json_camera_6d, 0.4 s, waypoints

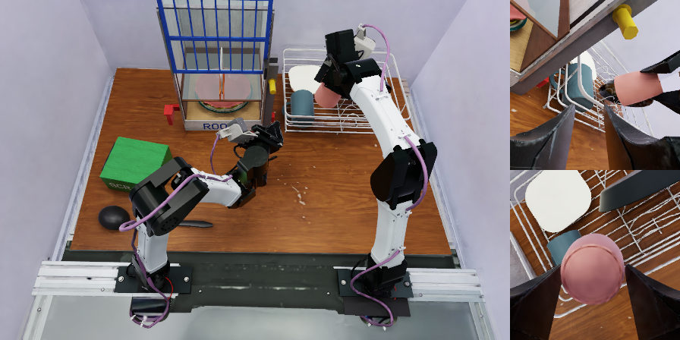R 238 -256 967, 25 -31 92, 85 52 -5, 67. L 48 -127 942, 10 -89 44, 65 -28 -71, 30. Camera 934, 5 -48 -87
{"right": {"position": [0.238, -0.256, 0.967], "rotation": [0.458, -0.795, -0.399, 0.853, 0.519, -0.055], "gripper": 0.067}, "left": {"position": [0.048, -0.127, 0.942], "rotation": [-0.757, -0.358, -0.547, 0.646, -0.278, -0.711], "gripper": 0.030}}

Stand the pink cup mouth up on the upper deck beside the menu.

{"right": {"position": [0.201, -0.238, 0.933], "rotation": [0.837, -0.542, -0.077, 0.535, 0.782, 0.319], "gripper": 0.026}, "left": {"position": [0.122, -0.112, 0.911], "rotation": [-0.974, -0.186, -0.126, 0.189, -0.370, -0.910], "gripper": 0.030}}
